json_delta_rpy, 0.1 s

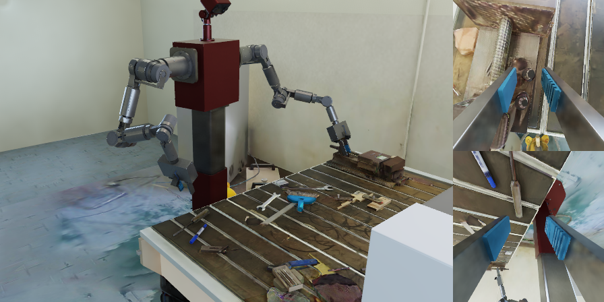R 131 -336 152, -4 43 -90, -100 -9 0, 47. L 447 632 98, 49 -5 -87, -11 -99 0, 33. Base. Camera 1165 -1461 873, -56 76 -34, 80 59 0

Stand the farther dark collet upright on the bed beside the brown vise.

{"right": {"grip": 0.62}, "left": {"position": {"x": 0.8, "y": -0.4, "z": -1.4}, "grip": 0.12}}
